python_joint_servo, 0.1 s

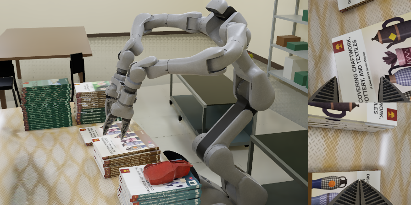R joints 43 -39 -111 -106 38 -56 25, 588 -98 149, 35 10 -93, 94 2 35, 0. L joints -27 51 90 -97 -5 32 -54, 626 157 165, 30 -20 -93, -93 17 -34, 77. Camera 977 1686 893, -32 -88 -34, -94 34 0
right.servo_j([0.749, -0.675, -1.932, -1.858, 0.660, -0.975, 0.438])
right.gripper.move(0.000)
left.servo_j([-0.469, 0.895, 1.569, -1.700, -0.095, 0.550, -0.949])
left.gripper.move(0.077)

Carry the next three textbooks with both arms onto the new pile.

right.servo_j([0.704, -0.504, -1.874, -1.765, 0.700, -1.050, 0.425])
left.servo_j([-0.433, 1.031, 1.537, -1.672, -0.084, 0.392, -0.978])
left.gripper.move(0.082)
